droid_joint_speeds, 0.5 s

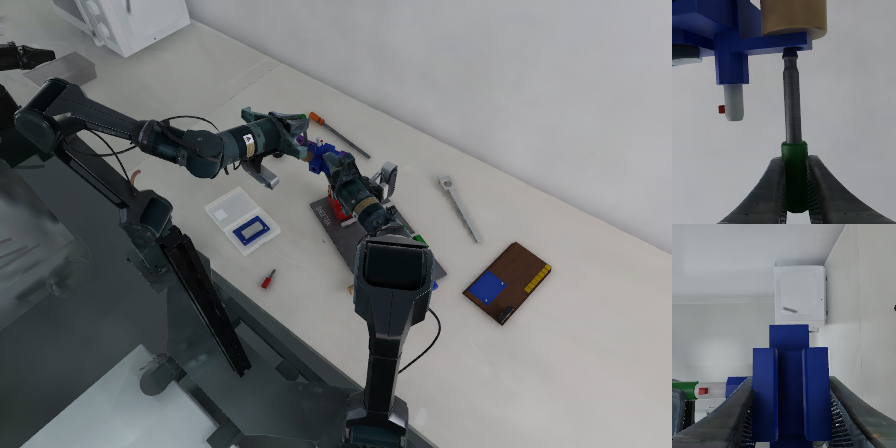R joints 34 112 -54 -45 -62 117, 321 82 223, 31 95 -1, 0 -1 -100, 34. L joints -54 68 -43 86 52 76, 304 147 309, 96 -6 -28, 5 100 -2, 12. Camera -153 -356 907, 44 39 -81, 67 -75 0

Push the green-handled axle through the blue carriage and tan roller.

[0.00, 0.00, 0.00, 0.00, 0.00, 0.00, 1.00, 0.01, 0.03, 0.06, 0.07, -0.01, -0.11, 1.00]
